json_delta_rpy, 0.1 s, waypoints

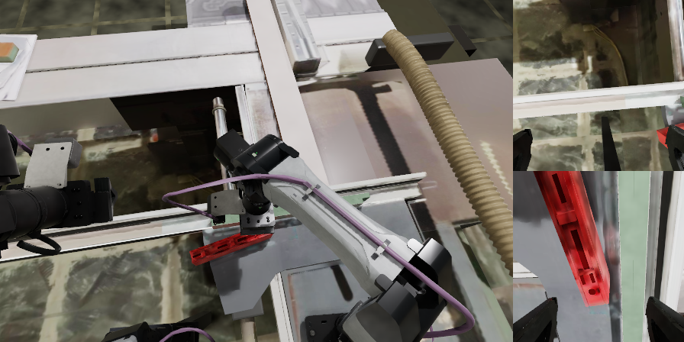R 248 -16 125, -10 8 -99, 100 2 -10, 60. L 263 279 267, 44 2 -90, 4 -100 -1, 89. Camera 94 5 708, 42 -6 -90, -7 -100 3

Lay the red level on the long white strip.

{"right": {"position": {"x": -9.9, "y": 13.4, "z": -2.5}, "rotation": {"roll": -1.6, "pitch": -2.8, "yaw": 5.6}, "grip": 0.68}, "left": {"position": {"x": 9.5, "y": -2.9, "z": 11.8}, "rotation": {"roll": 0.1, "pitch": -2.9, "yaw": -1.7}, "grip": 1.00}}
